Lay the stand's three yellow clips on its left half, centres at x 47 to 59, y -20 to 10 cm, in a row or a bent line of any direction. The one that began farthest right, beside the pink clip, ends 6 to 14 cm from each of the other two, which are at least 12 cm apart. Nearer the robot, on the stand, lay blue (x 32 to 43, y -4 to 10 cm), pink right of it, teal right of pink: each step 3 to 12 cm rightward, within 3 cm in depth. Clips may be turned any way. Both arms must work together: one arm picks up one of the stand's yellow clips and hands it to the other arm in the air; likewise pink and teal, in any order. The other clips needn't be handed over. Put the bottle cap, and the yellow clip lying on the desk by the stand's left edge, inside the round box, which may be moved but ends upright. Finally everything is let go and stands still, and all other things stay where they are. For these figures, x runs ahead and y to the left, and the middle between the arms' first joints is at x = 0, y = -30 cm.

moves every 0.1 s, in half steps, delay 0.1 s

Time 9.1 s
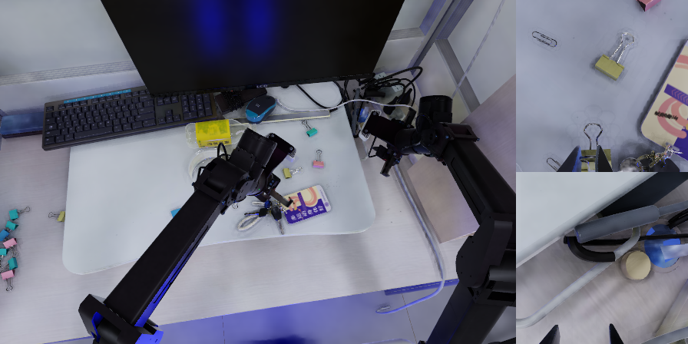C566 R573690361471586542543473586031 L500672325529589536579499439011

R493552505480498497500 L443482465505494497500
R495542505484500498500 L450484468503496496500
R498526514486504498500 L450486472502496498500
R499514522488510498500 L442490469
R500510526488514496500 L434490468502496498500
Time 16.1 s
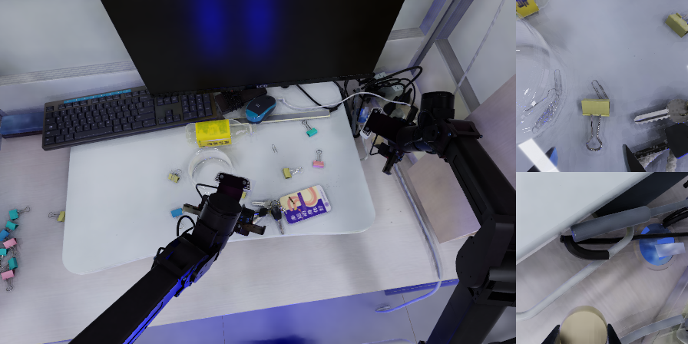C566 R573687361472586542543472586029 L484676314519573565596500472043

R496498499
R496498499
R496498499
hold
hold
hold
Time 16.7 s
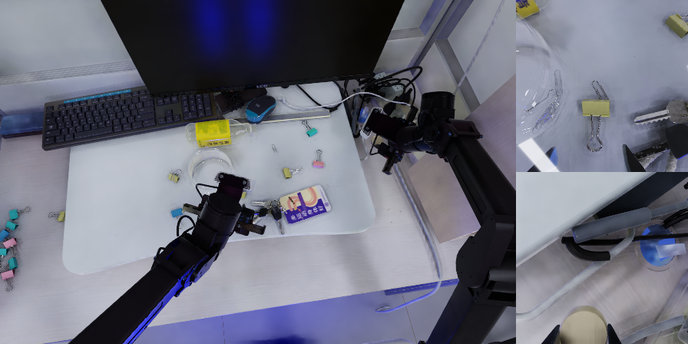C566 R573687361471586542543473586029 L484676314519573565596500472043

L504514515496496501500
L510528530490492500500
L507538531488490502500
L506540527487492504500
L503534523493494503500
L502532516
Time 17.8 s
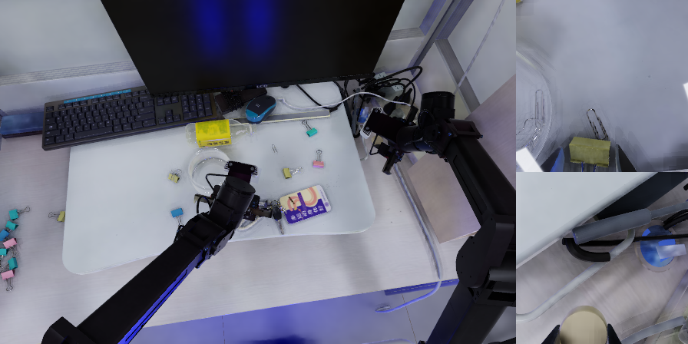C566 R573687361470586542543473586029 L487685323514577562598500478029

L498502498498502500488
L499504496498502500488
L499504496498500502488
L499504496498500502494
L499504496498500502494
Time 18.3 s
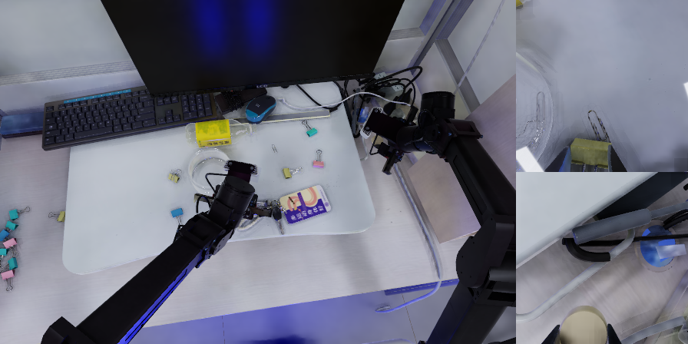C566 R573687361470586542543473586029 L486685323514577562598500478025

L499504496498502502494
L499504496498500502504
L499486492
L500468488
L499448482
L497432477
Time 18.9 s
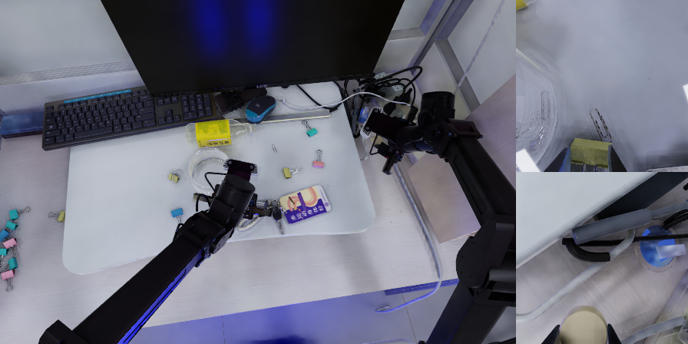C566 R573687361470586542543473586029 L486681322513578561598500479025

L497454483
L496482489
L495502491
L497502493
L499500494
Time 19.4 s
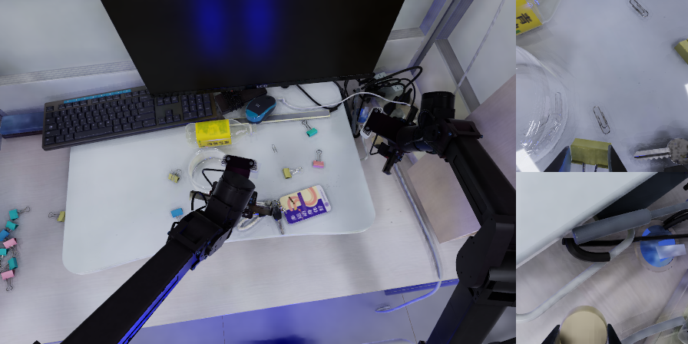C566 R573687361470586542543473586029 L486675321514577562598500479025

L499500494
L499500494
L497500495
L499500496
L499500496
L499500496
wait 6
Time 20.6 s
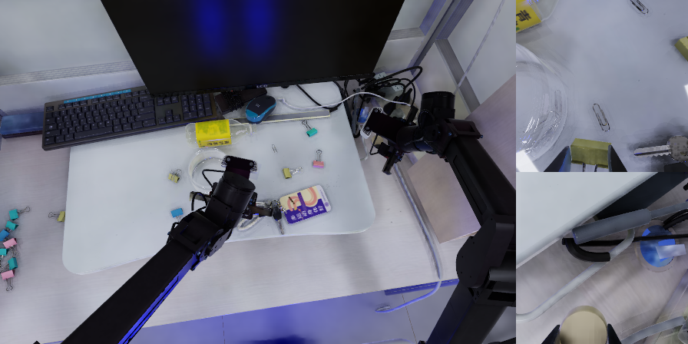C566 R573687361470586542543473586029 L486675321513578561598500479025

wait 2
R488490496 L490496486500504500500
R475478492500502502500 L482494473500508500500
R457462487499504504500 L467488463500516498500
R446456484497506504500 L458484459502520498500
R460468486495506503500 L464488472502518498500
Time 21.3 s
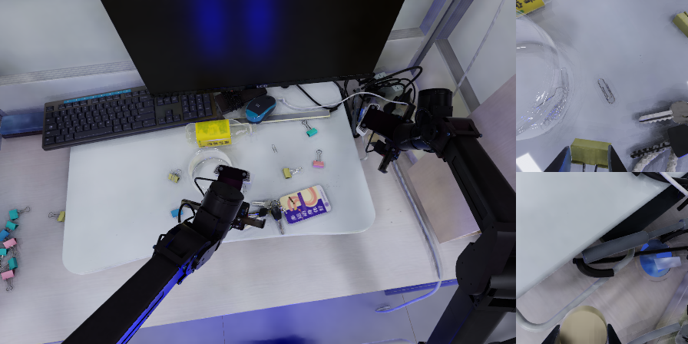C566 R566680359469585543545473585029 L480673313517579559596500472025

R462468486495506503500 L460492482502520498500
R456466483493508503500 L448496486500522498500
R444456481495508503500 L434494484502524498500
R436458480495506503500 L432496494502524498500
R438466480495508503500 L435500502502524498500
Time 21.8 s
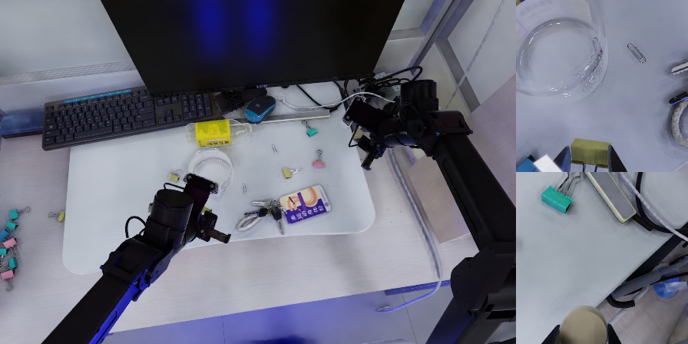C566 R553670355467584542549478584029 L465671309526578557591499459025

R438470480493508503500 L434502508500524498500
R463482488496506501500 L463502502500518500500
R460488486498506502500 L463502502500518500500
R450490484496508501500 L451500505500522498500
R428486479495508503500 L430500509500522498500
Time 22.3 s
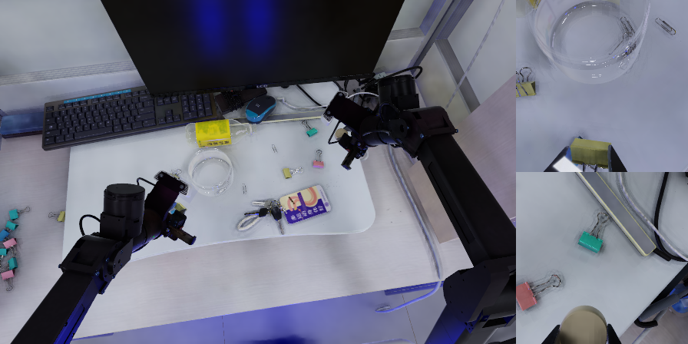C566 R541665351466585541553482583029 L451672310532578554586500449025

R453492487497506504500 L461502506500518498500
R459498488498508502500 L465504503498518498500
R449500488498508502500 L453502505499522496500
R426500480497506504500 L430504507500522498500
R451500490 L461504504500518498500
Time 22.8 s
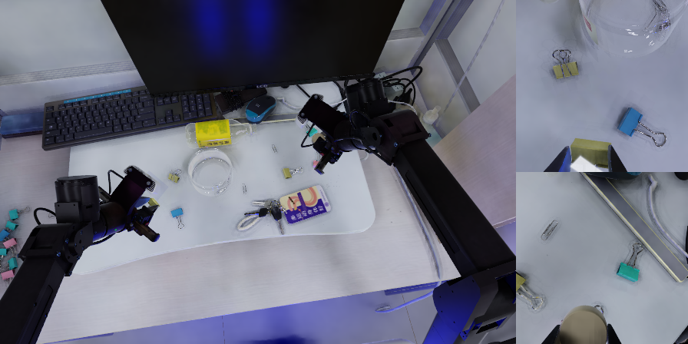C566 R526663346464585539556486582029 L435672312538578550580500439025

R457502493500508502500 L465502503501518496500
R449502492500510502500 L453500505501520494500
R426504484497508504500 L430504505499522496500
R451506492 L461504502499518496500
R456508495498506502500 L465504501501518496500
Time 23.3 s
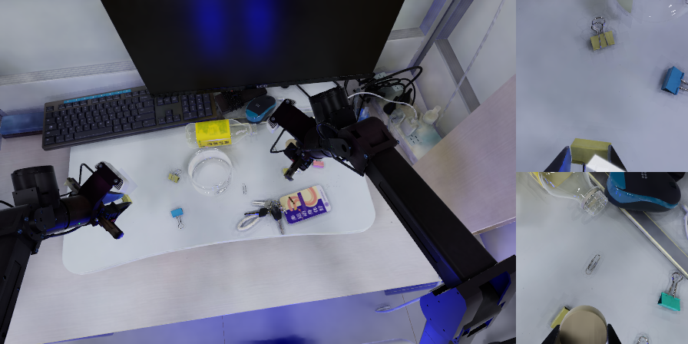C566 R513662342462584538559490580029 L422673313542579545573500432025

R447506492498508502500 L454500507501520494500
R426508482497506504500 L434502510501522494500
R452510486 L461504502499516494500
R457508491498508502500 L479508517499518494500
R446506494500510502500 L480508539501522494500
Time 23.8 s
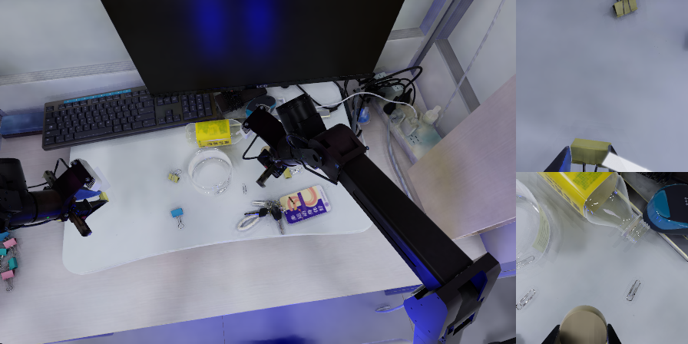C566 R501662339461583539562493578029 L410673316547579540564500423025

R426508482498508502500 L470514550501524492500
R449510488 L482510526499516492500
R457510491498506500500 L496514524499512492500
R451508492498510502500 L505518533499512492500
R432508483498508502500 L504528541499514492500
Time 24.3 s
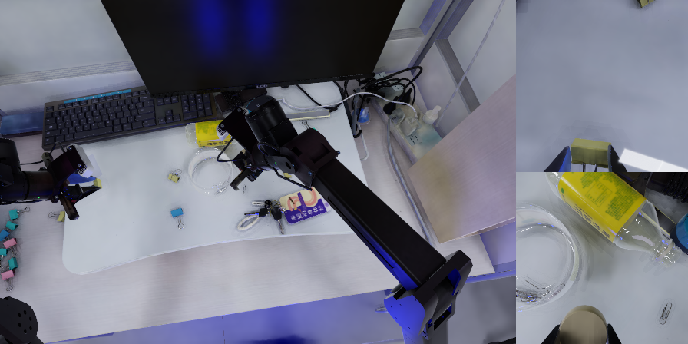C566 R487661336459583539565496576029 L404677326551579534555500417025

R426510478496506501500 L512536524499510492500
R432510483496508501500 L521538511499504492500
R451510488498508500500 L521530509501502492500
R469512493498508500500 L517524511503502494500
R486510500 L513514506501500494514
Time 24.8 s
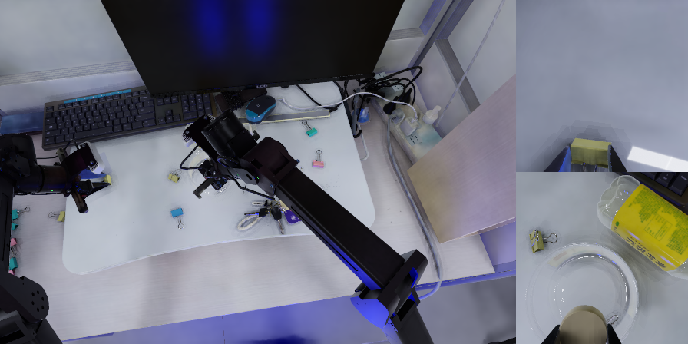C566 R472661331457582537567501574029 L406685330553579531551500414025

R497510506 L510508504501500494510
R503508507 L506502501501500494506
R503508507 L506500501499500494500
R501508506 L506500499499500494500
R501510506 L506500499499500494500
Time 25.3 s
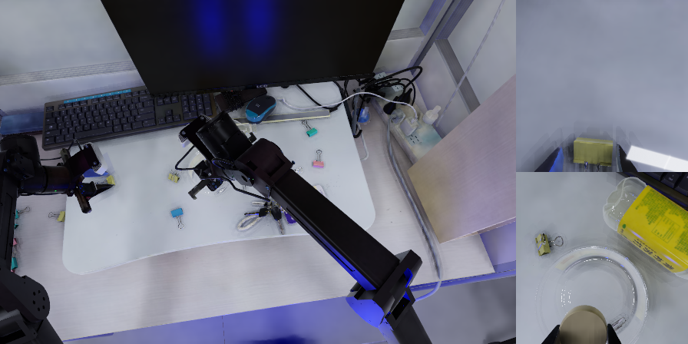C566 R471661331457583537568502573029 L406685330553579532552500414035

R503510507 L503482496499500494500
R503510507 L497464493499500494500
R501510506 L484456485498508500511
R501510506 L469460475497514506511
R503510507 L455482465497522518506
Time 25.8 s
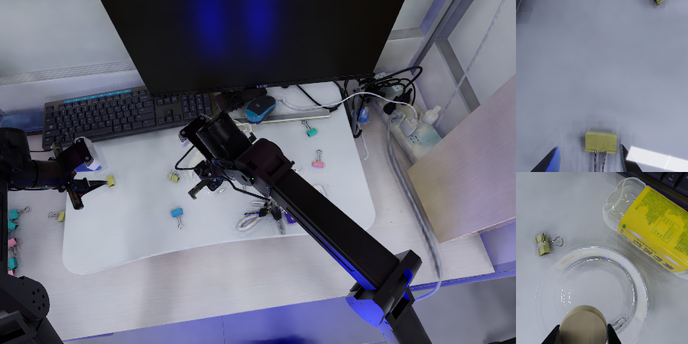C566 R471661331458583537568502573029 L403677329552580531548502413045

R503510507 L450502460498528526500
R501510506 L447514461499532530500
R501508506 L447520463499532530500
R501508506 L445522465497532530500
R501508506 L443524465495532530500
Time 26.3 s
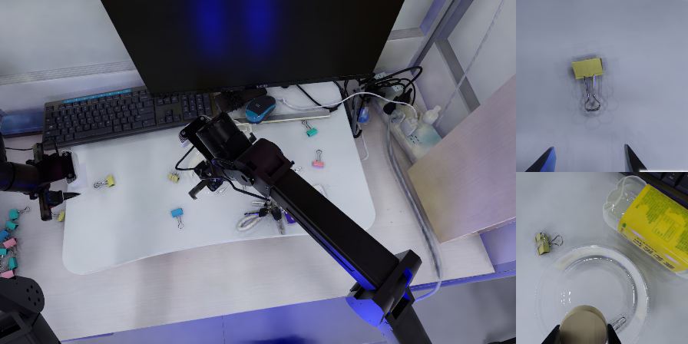C566 R471662331458583537568502573029 L389678322535591522526512404045

R501508506 L445526465493532529500
R501508506 L450526468494530527500
R501506506 L467522477495522519500
R499504504 L474514484496518514500
L476508488498516512500
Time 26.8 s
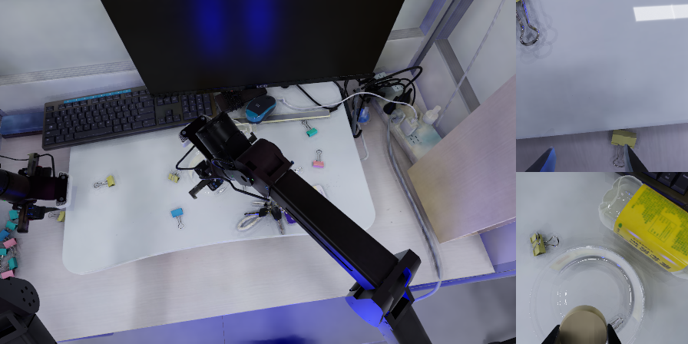C566 R471662331459583538569501573029 L379683316519597512504511401045

L478510484496514510500
L482512485495512507500
L485506490497510508500
L491504493497508504500
L491506493497506504500
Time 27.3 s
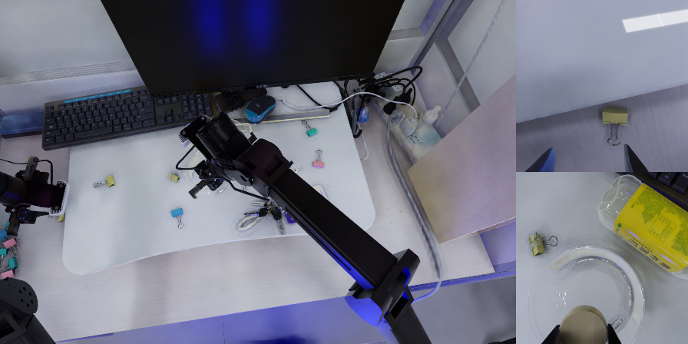C566 R471662331459583538569500573029 L374685314512599508495509401045

L491506491497508504500
L489510490497508504500
L491504493498506502500
L497500495
L501500496
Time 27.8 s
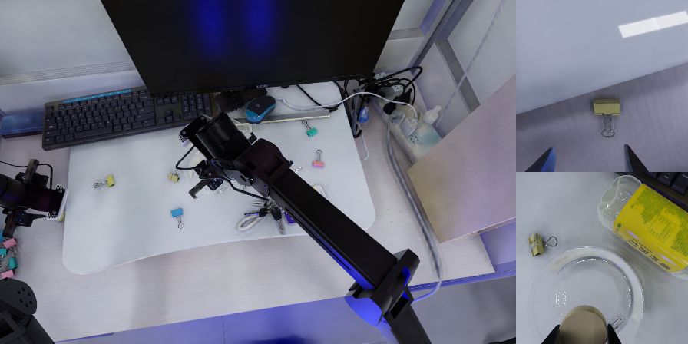C566 R471662332459583538569500573029 L372686313508599507490507401045

L503504494
L503502494
L503502496
L503502496
L505504495
L505506495
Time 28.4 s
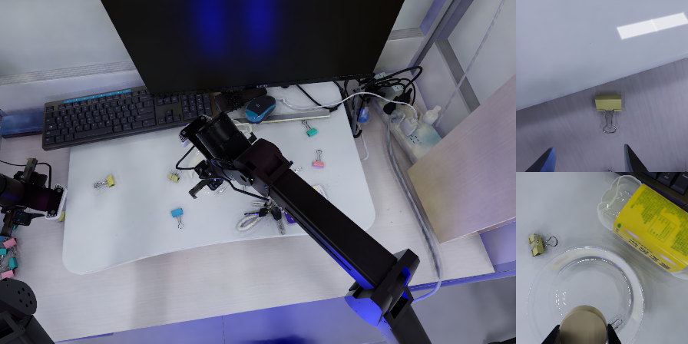C566 R471662332459583538569500573029 L372686313508599507490508401045

L505506495
L503504496
L503504496
L503504496
L505504495
L505504495
L503504496
L502502498
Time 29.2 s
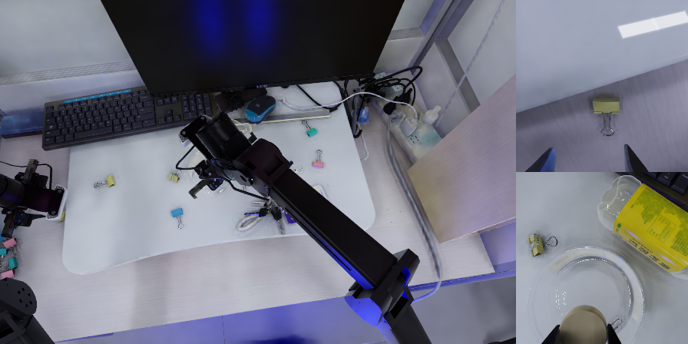C566 R471662332459583538569500573029 L372686313508599506490507401045

L503502496
L505504495
L505506495
R493514505 L505522493495502495500
R486526510 L505536493491502493500
R479542517 L503554494487502492500
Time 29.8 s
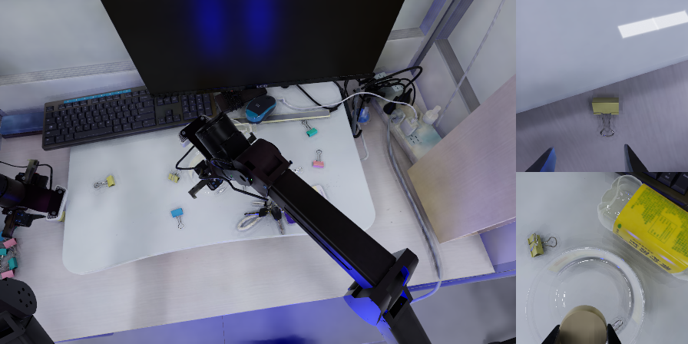C566 R471665332460583538569500573029 L372688313509599505490506401045

R474548522 L505564491485504490500
R474540522 L508556489487504492500
R477532519 L507544493491502493500
R481520515 L507538495495500495500
R486518512 L509536495
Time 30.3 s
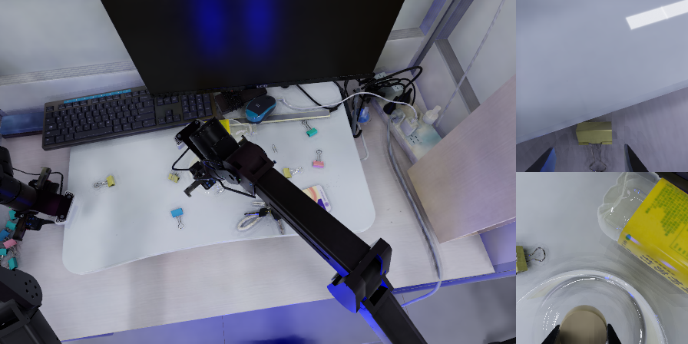C566 R466675337460583538569500573028 L372699311512599497488499401045

R493510507 L507522497499500496494
R495502503 L504506501500500498494
L504502499500500498488
L505502497501500496488
L505502495499500496488
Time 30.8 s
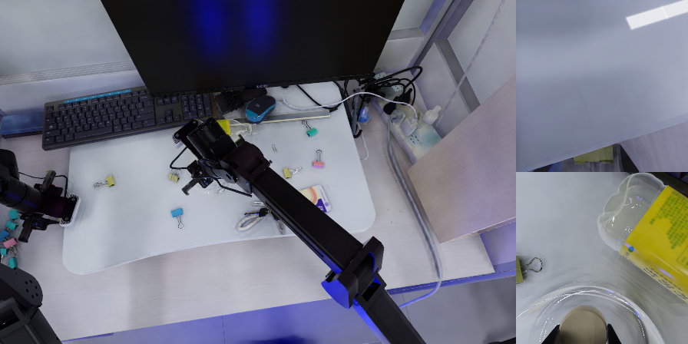C566 R465676338459583539569500573028 L372702312512599498488499401031

L507502495499500496488
L507502495497500495488
L507502495497500495488
L507502495497500495494
L507506493497500495494
